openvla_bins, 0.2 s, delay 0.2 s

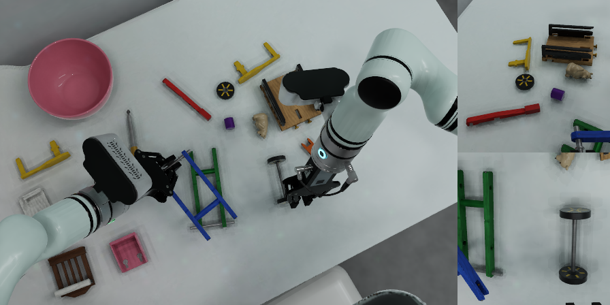R 117 76 883, -19 51 84, 95 -14 29, 17. L -94 20 893, 49 -30 82, 63 78 -9, 8. Camera 949, 0 -23 -97

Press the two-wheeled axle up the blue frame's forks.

128 127 128 129 128 128 68 133 125 129 130 125 135 0
